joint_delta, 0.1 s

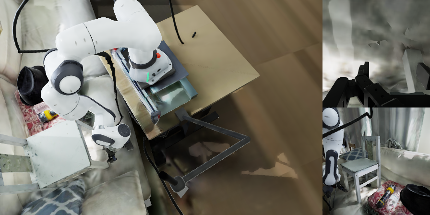R joints 1 81 21 -109 -145 134 148, 391 199 28, 45 -8 -89, 7 100 -5, 70. Camera 243 591 1358, -20 -34 -92, -86 51 0

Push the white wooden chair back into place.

R536514528534579484457499
